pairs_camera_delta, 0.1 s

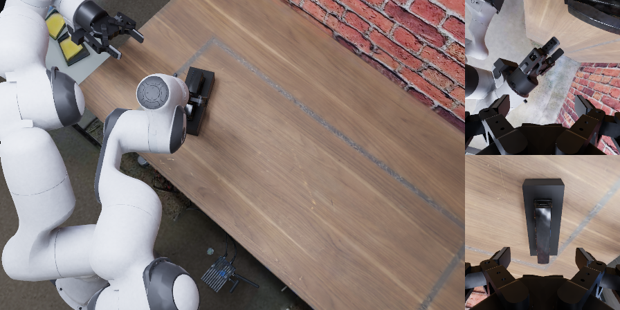R -136 -168 1238, 9 -12 99, -96 -26 6, 85. L -272 -287 1162, 79 61 -4, 50 -62 61, 85. Camera 1325, 0 -29 -96

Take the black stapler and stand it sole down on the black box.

R: position x=+2 y=-2 z=+1 rotation rx=+0.1 ry=+0.1 rz=-0.1 grip=-1 | L: position x=+0 y=+0 z=+0 grip=+1
